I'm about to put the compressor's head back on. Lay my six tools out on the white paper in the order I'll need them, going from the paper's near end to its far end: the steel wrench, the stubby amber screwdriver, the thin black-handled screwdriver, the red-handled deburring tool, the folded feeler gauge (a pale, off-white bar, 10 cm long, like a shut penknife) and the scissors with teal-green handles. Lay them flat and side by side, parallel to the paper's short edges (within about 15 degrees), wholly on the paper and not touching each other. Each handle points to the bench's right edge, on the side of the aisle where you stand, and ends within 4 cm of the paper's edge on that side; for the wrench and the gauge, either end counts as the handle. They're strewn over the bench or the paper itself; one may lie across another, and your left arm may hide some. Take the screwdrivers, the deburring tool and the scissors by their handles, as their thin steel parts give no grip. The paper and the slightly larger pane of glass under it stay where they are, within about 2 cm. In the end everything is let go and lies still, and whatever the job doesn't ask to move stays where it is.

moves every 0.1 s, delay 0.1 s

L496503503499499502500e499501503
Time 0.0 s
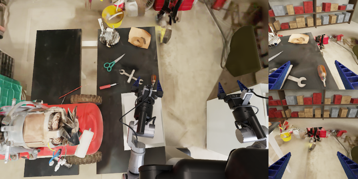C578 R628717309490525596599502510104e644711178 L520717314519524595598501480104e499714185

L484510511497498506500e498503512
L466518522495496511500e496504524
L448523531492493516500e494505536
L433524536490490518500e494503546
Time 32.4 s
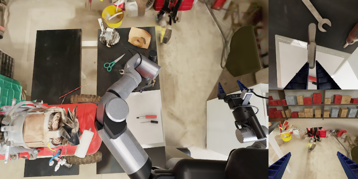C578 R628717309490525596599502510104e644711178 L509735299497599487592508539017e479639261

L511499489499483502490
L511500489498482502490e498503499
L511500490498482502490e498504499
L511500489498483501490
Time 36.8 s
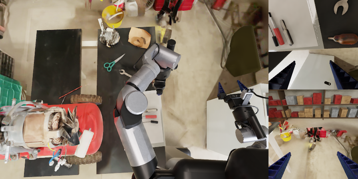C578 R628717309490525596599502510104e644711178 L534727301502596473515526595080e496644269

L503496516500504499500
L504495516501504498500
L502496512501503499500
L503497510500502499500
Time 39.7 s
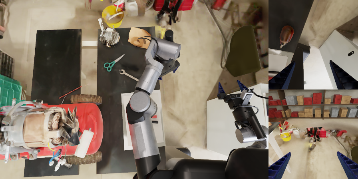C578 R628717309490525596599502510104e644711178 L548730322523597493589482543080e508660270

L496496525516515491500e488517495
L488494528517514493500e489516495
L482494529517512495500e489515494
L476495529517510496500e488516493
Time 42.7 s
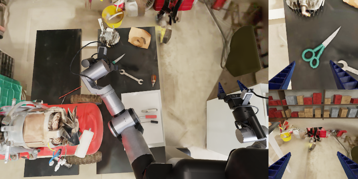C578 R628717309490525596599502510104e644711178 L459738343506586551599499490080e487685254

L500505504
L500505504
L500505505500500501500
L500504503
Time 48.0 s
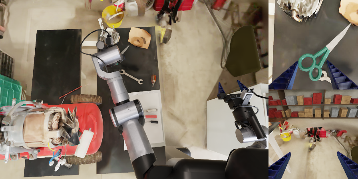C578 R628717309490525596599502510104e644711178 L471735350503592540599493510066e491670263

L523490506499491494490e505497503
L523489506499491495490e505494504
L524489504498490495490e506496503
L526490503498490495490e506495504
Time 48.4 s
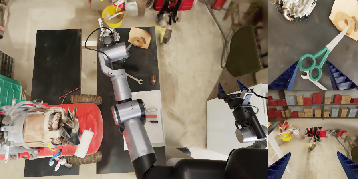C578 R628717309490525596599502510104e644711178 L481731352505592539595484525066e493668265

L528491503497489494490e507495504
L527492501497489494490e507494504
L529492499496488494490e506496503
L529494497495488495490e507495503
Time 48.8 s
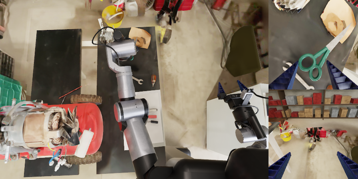C578 R628717309490525596599502510104e644711178 L493727353508593536587476543066e496666266

L527493496495488496490e507495503
L527495494495487496490e507496503
L528495493494486496490e507496503
L527497491494486497490e508494503
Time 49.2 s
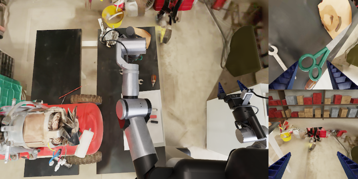C578 R628717309490525596599502510104e644711178 L505725350508595530574474562066e499664267

L525498490493486498490e507494503
L522499488493485499490e508493503
L520499487493484499490e507495502
L520500485492485500490e507495502
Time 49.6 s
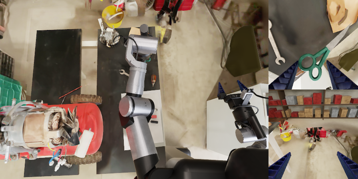C578 R628717309490525596599502510104e644711178 L516725345506598521556479580066e502662269

L518500484492484501490e508494503
L516502483492483502490e506496502
L513503482493483503490e505496501
L511502481493483504490e505496501
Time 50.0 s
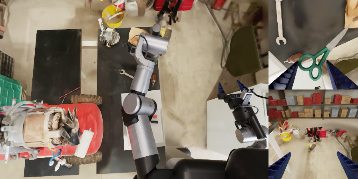C578 R628717309490525596599502510104e644711178 L524726337501600509529491595066e505659270

L508502481493484504490e505496501
L507502481493483505490e506495502
L505503481493483506490e506495501
L503503481494483507490e505496501
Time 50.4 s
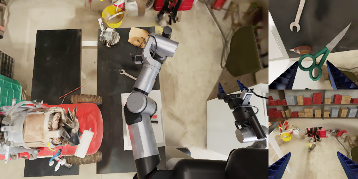C578 R628717309490525596599502510104e644711178 L527727329495600499507502600066e507658270

L500503481495483507490e503497501
L499502481495484507490e503497501
L497501482495484508490e505496501
L497501483496484509490e505496501
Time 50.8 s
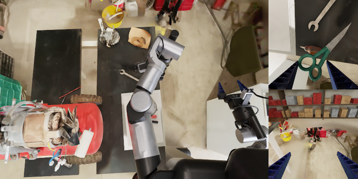C578 R628717309490525596599502510104e644711178 L528728321487598488480510597066e509657270

L496501483496485509490e504496501
L495500484497486509490e503496501
L494500486498486509490e502497500
L494500486498487508490e502497500
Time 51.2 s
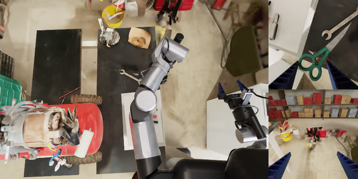C578 R628717309490525596599502510104e644711178 L526729314478595478456510589066e511655271

L493499487498488508490e502497500
L493498489498489508490e503497500
L494498490499490507490e503498500
L495499491499491506490e501498500
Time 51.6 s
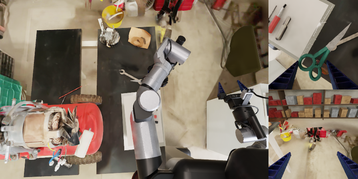C578 R628717309490525596599502510104e644711178 L524728308472592471440507580066e512654271

L495499492499493506490e501498500
L495498494500494505490e501498500
L497499495500495504490e500499500
L496499497500497503490e501499500
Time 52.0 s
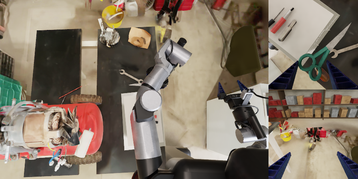C578 R628717309490525596599502510104e644711178 L522728305469589467431503573066e512654271

L498499498e501499500
Le501499500
hold
hold
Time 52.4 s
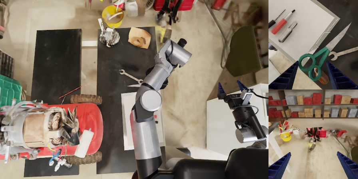C578 R628717309490525596599502510104e644711178 L522728304468589467430502572066e510654271

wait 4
L502507488499499501490
L503515474498499502490
L503513479
L503513480e490496499
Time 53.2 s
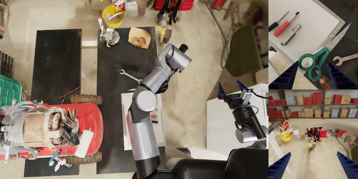C578 R628717309490525596599502510104e644711178 L522731298466587465429501570066e507655270

L504517475498500501490e489495499
L500518473497501503490
L502521480
L501525486
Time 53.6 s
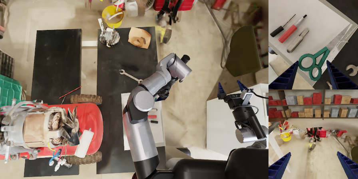C578 R628717309490525596599502510104e644711178 L524739288465586463429502570066e504655270

L500523493e505503500
L500518497e508500501
L498511501
L500509500
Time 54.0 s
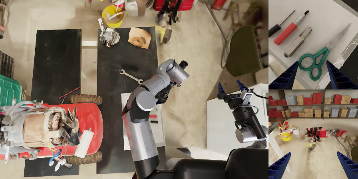C578 R628717309490525596599502510104e644711178 L524746286465586463429502570066e504657270

L501506500499501500514
L500502500500500500508
L500500499500500500506
L499501500e502496501
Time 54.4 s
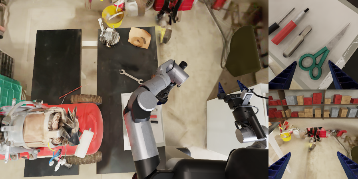C578 R628717309490525596599502510104e644711178 L524748286465586463429502570074e505657270

L500493500e501490501
L499484501
L499469501
L500457501
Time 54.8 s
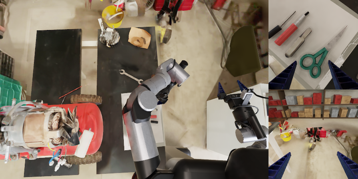C578 R628717309490525596599502510104e644711178 L523743286465586462429502570074e504654270

L502472502
L502492501e502491500
Le503496500
hold
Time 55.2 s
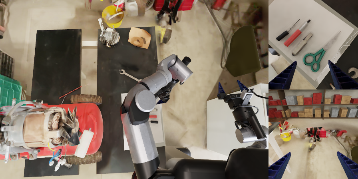C578 R628717309490525596599502510104e644711178 L523734286465586462429502570074e502647270

hold
hold
L503503505501496499500e502500500
L509508519506484496500e503499501
L513510540513469493500e503497500
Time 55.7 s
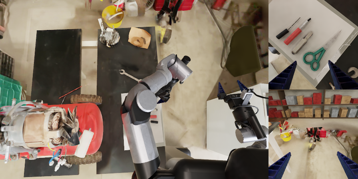C578 R628717309490525596599502510104e644711178 L526736289472588462422502563074e504647270

L511508562518461492500e504495501
L505500576521460492500e506495501
L498493575521466493500e504495500
L495491552515478496500e501497500
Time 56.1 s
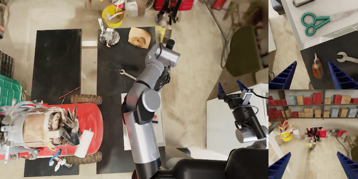C578 R628717309490525596599502510104e644711178 L530737313499597478402503519074e505646270

L497495521506491499500e501499500
L499499504
hold
hold
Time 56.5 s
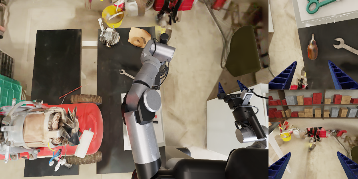C578 R628717309490525596599502510104e644711178 L529735322503599487400504505074e505645270

hold
L501511498498499499472
L501521495497499499472
L501525495497499500485
L502524499
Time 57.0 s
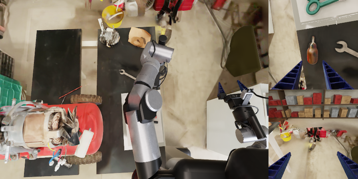C578 R628717309490525596599502510104e644711178 L529741321504599484400505505047e507649271

L502519499e503519499
L501513500e499514499
L504509499
L502507499
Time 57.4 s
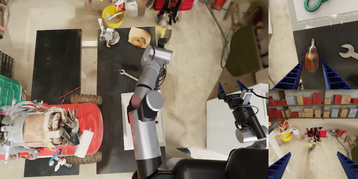C578 R628717309490525596599502510104e644711178 L530748321504599484400505504047e510656270

L500503499500500500460
L501501500500500500460
L500500500500499500469
L500500499500500500472
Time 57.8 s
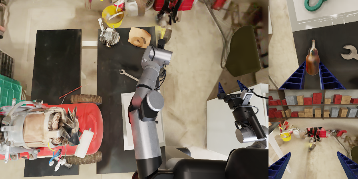C578 R628717309490525596599502510104e644711178 L530749321504599484400505504029e511658270

L500500500500500500472
L500500500500500500472
hold
hold
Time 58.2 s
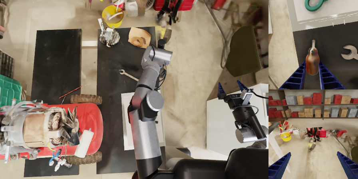C578 R628717309490525596599502510104e644711178 L530749321504599484400505504029e510657270

L500492499
L499485499
L500474495502500500490
L500467489503500500490
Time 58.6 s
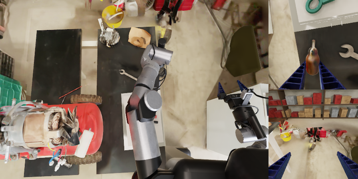C578 R628717309490525596599502510104e644711178 L530745321504599484400505504029e507654270

L502478491
L503494496
hold
hold
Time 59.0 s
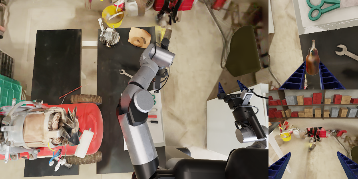C578 R628717309490525596599502510104e644711178 L530738318504599486400505504029e499645269

hold
L500496486501504501490
L501492471501509501490
L503493475500508500490
L504496474501511501490
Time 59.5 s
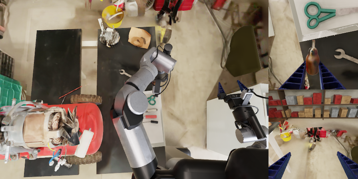C578 R628717309490525596599502510104e644711178 L530736312503599487401504511029e494641268

L502497468502516501490
L503498475500512501490e485499494
L503499477500512501490e488502495
L505499470500516500490
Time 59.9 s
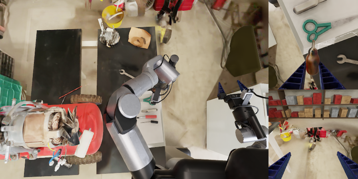C578 R628717309490525596599502510104e644711178 L530735301498599489405501531029e487637265

L505499465500519501490
L504499467501519502490
L502500467500519501490
L502500466499519501490
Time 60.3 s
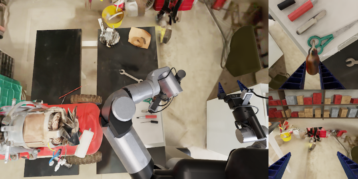C578 R628717309490525596599502510104e644711178 L532735289494599491415499553029e484635263

L501500466500519501490
L501499466500519501490e492502496
L499499466499519501490e492503496
L500500466498519501490
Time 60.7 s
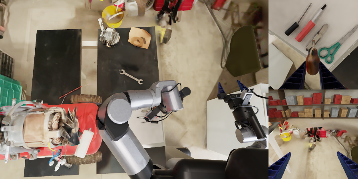C578 R628717309490525596599502510104e644711178 L532735275490599493433498574029e481634261

L498500467499519501490
L497500466499519500490
L496500466498519500490
L496500466498519501490
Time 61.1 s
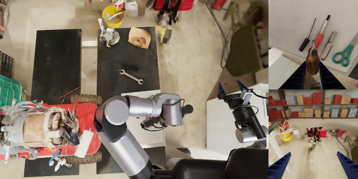C578 R628717309490525596599502510104e644711178 L531735260487599495459499591029e480634260

L496502467499519501490
L496504466499520501490e501510503
L497514471498516501490e502520506
L499523477498511500490
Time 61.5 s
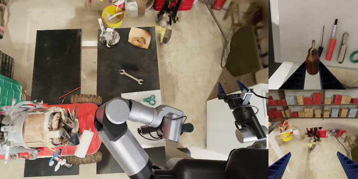C578 R628717309490525596599502510104e644711178 L529737249485599498482499598029e480636261

L498523487498505500490
L498519493
L500514499
L500511498e497519499
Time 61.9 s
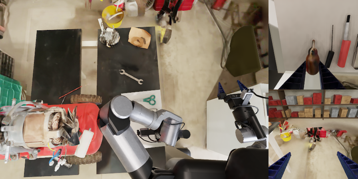C578 R628717309490525596599502510104e644711178 L529746244485599497489501599029e481644263

L500506499500500500514e496515499
L501501499500500500508
L501499501500500500506
hold
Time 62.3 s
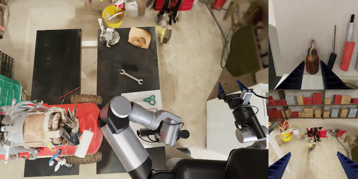C578 R628717309490525596599502510104e644711178 L529747244484599497489502599037e481647263

hold
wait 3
L500493500
L500486500
L500471501
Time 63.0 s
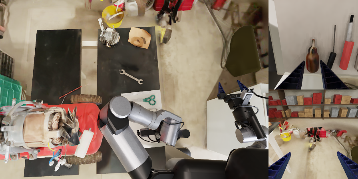C578 R628717309490525596599502510104e644711178 L529745244484599496488502599037e480645262

L500459501
L501474503
L501493503
hold
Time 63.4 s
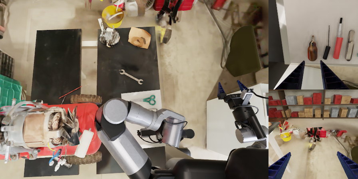C578 R628717309490525596599502510104e644711178 L529734244485599497489502599037e479638261

hold
L494500513502504506511
L490500526503507512511
L490501533502507513506
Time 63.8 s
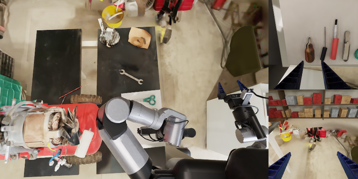C578 R628717309490525596599502510104e644711178 L527734249476597500494499600047e482638262

L489501534502507513500
L491501526502504510500
L491501525502505509500
L488501530501507511500
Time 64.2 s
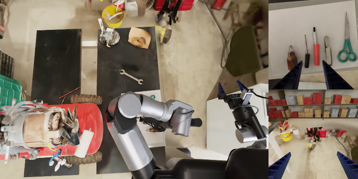C578 R628717309490525596599502510104e644711178 L524734260463593505503496600048e490638266

L489501530501506510500
L488501531501505509500
L487501533501506509500
L487501534501507510500
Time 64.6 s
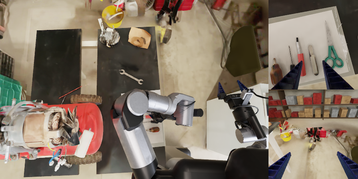C578 R628717309490525596599502510104e644711178 L519735273452587510514496599048e495638268

L492501520501504506500
L491501520501503504500
L487501529500506506500
L486501534500506507500
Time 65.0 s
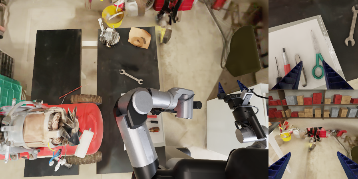C578 R628717309490525596599502510104e644711178 L515735284445582515522497597048e498639269

L491500520501503504500e500509501
L491500520501504503500e497509500
L488502527499506504500
L486501533500506504500
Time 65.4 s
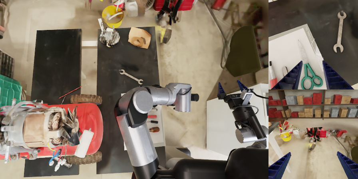C578 R628717309490525596599502510104e644711178 L511735295441578520531499595048e498642269

L491502519500503503500
L490502519500503502500
L487502527499506502500e493509499
L485501530500506502500e491511498
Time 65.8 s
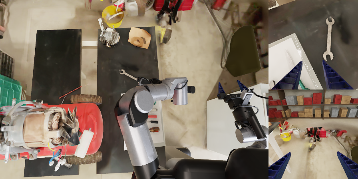C578 R628717309490525596599502510104e644711178 L507735306440576525538500592048e498643269

L491502518500503501500
L493502515500503500500
L492502516500504499500
L491501514500502500500
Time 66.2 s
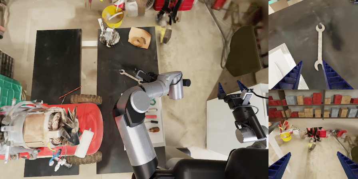C578 R628717309490525596599502510104e644711178 L504735315441576529545501589048e496645269

L492501511499502500500
L495502510e493509498
L495501508500501500500e493510498
L497502505
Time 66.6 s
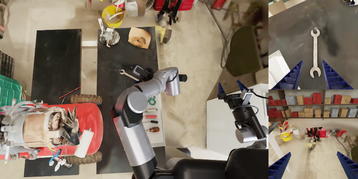C578 R628717309490525596599502510104e644711178 L501736320443576530548501588048e494647268

L496501506500502500500
L496501506
L496501506
L497501504
